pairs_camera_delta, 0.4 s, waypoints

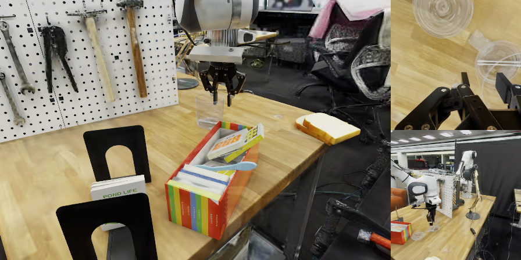R 82 -87 783, 4 87 49, -92 -16 35, 40. Camera 393, -3 -87 -49

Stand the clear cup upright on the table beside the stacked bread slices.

rotation rx=+0.0 ry=+0.1 rz=+0.0 grip=-40
